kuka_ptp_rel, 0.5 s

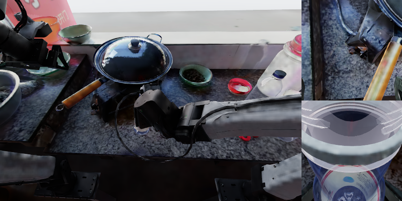R joints 69 89 53 -4 30 35, 227 51 161, 70 45 -56, 42 -89 -18, 64. L joints 12 76 98 -84 7 12, 271 346 320, 47 -3 -88, -4 -100 2, 98. Camera -79 0 566, 65 5 -75, 5 -100 -3

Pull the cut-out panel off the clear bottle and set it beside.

R: PTP_REL {A1 -5.03, A2 0.60, A3 6.20, A4 -14.27, A5 -8.31, A6 12.36}
R: GRIP(57.0)
L: PTP_REL {A1 -14.77, A2 -7.04, A3 -7.49, A4 2.81, A5 -2.71, A6 -6.95}
